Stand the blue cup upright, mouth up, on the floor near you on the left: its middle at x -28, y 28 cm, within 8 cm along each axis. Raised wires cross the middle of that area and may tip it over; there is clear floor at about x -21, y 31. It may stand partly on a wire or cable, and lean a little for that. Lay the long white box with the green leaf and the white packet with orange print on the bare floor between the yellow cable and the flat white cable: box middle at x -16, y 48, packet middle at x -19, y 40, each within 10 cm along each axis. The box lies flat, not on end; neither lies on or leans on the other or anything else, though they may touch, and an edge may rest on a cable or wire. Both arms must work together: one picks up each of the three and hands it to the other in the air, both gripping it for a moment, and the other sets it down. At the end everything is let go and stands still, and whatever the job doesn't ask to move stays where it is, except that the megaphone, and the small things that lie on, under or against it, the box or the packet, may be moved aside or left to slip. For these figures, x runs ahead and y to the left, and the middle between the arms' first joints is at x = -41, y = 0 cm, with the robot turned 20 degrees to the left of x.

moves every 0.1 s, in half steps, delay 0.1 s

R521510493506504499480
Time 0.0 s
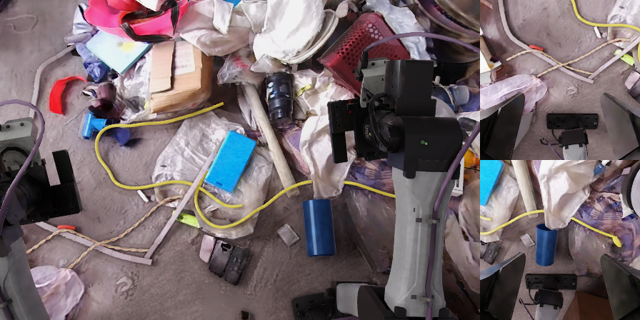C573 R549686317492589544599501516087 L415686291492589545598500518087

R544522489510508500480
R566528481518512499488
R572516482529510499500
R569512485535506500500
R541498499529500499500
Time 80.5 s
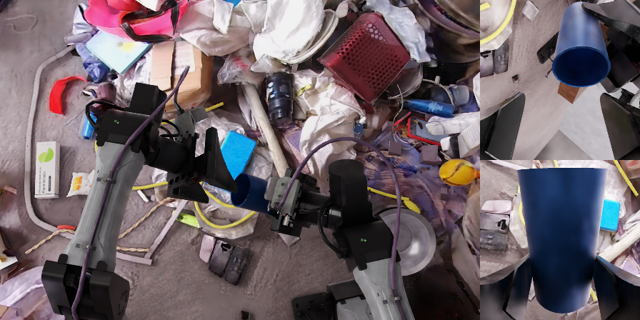C573 R511717297420551532527482595065 L488703298577563488563423505086

R495504495 L516484515498498486500
R495504495 L516482515498498486500
R495504495 L516482515498498486500
R495504495 L516482515498498486500
R493504495 L516484513498498486500
R493504495 L516484513498498486500
R495504495 L514486511498498488500
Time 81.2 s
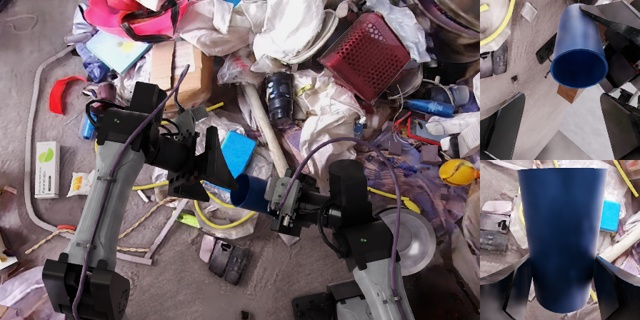C573 R511717297420551532526482595065 L488703298578562488563422505086

R497504495 L512486510500498488500
R496504497 L512488510500498488500
R496504497 L512488510500498488500
R496504497 L512488510500498488500
R496504497 L511488510500498488500
R497504495 L511488510500498490500
R496502497 L511490510500500490500
L511490510500500490500
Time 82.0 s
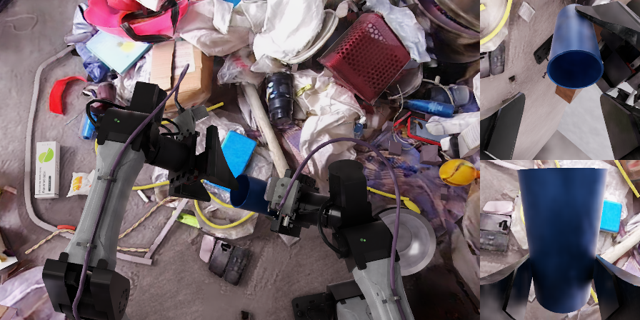C573 R511718297419550531526483595065 L489702298578561488562422506086

L511490510500498490500
L511488508500498490500
L511488508502498490500
L511488508502500490500
L511488508502500490500
L511488508502500490500
L526490504500500486500
L540490503499502482500
L553498501497500481500
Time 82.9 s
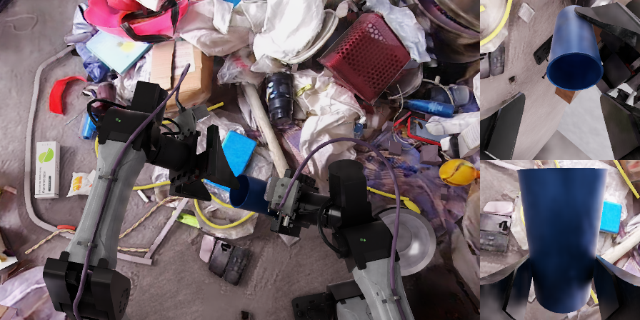C573 R511717297419550531526483595065 L489702299578561488562422506086

L555508499497500483500
L538506500496498485500
L534500504500498486500
L532498505502496486500
L532500501502498488500
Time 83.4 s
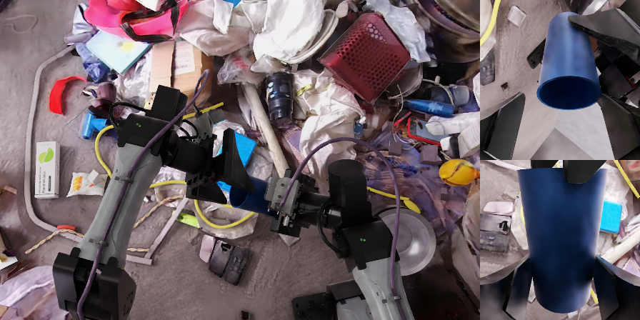C573 R511717297419550531526483595065 L497706298580558485559420507086

L527494498502498488500
L522486502504498488500
L520488501504498488500
L523488498504498488500
L523490496504500488500
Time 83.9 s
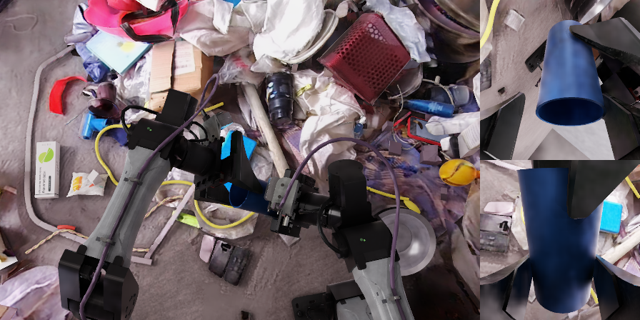C573 R511718297419550531526483595065 L501709298580558485559420509086

L521488495506500489500
L514482498506498489500
L511480498506498489500
L506476499506498489500
L507474497506500489500
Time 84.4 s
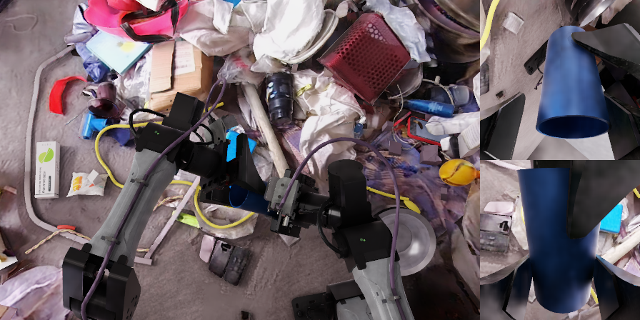C573 R511718297419550531526483595065 L503711298580557485559420510086

L505472497506500491466
L505474497506500491466
R502496502 L502478498507500493478
R501492504 L498480500507500495487
R502492502 L498480500507498493486
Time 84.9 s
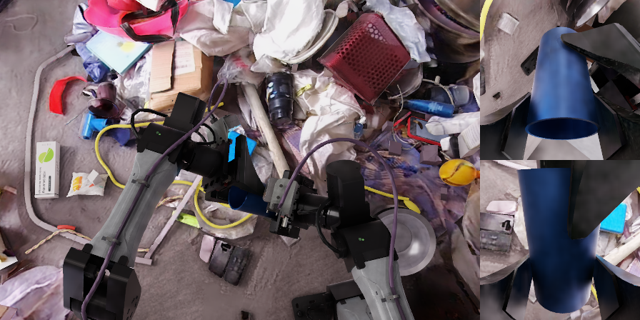C573 R510719296419551529525484596065 L504710297582556484557419510066

R502492502 L498480500507498495486
R502492502 L498480500507498495490
R502492502 L498480500507498495490
R502492502 L498480500507498495490
R502494502 L498480500507498495490
R502492502 L498480500509498493490
R502494502 L498480500507498495490
R502494502 L498480500507498495490
R502494502 L496480499507498495490
R502494502 L498480500507498495490
R502494502 L498480500507498495490
R502494502 L498480500507498495490
R502494502 L498480500507498495490
R502494502 L498480500507498495490
R502494502502500500523 L498480502507498495490
R502496502502500500523 L498482500507500495490
R502498502500500500518 L498486498505500495490
L500488498503500494490
L500488498503500494490
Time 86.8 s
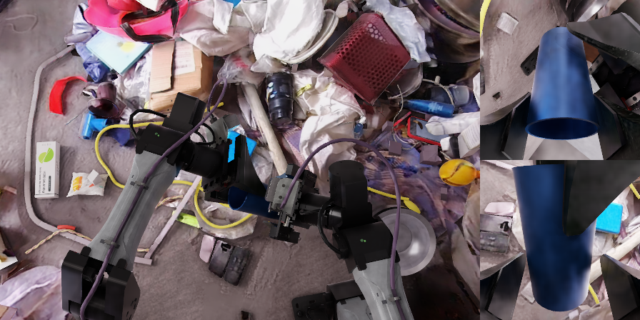C573 R511717297419549531526483595086 L504709297582556485557419509066

L500488498505500495490
L500488498505500495490
R498504500 L479474503505500495490
R498504498 L459458505503500494490
R498506498 L435446511505500497490
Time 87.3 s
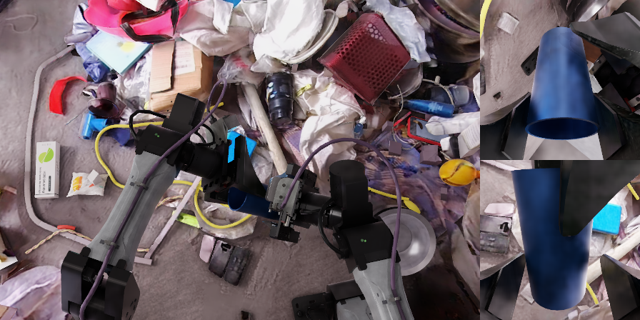C573 R511717297418549531526483595086 L503709297582556485557419508066

R498506498 L420438515
R498506498 L436454506500500498490
R500506498 L435490501494496509490
R500506500 L431522503488492520490
R500506500 L436526509490490521490
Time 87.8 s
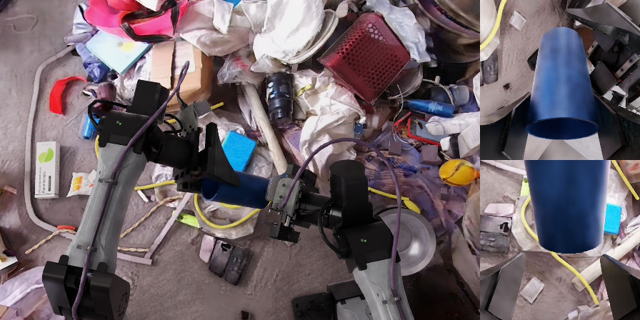C573 R511717297418549531526483595086 L490701300581558492559419506066

R498506498 L426530516494486525490
R498506498 L422534515493484529490
R498506498 L431532513493486527490
R500506498 L423532509493486531490
R500508500 L418534507492484533490
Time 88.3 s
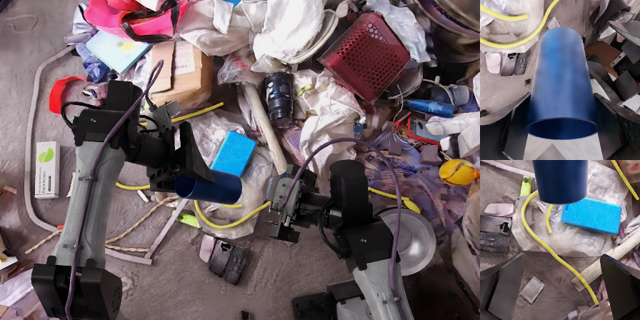C573 R511717297418549531526483595086 L477707303570571498571431514066

R500506500 L424530504493484529490
R500506500 L417528500493482531490
R500506498 L412528495490482533490
R500506500 L420524491489484531490
R500506500 L414522483486482532490
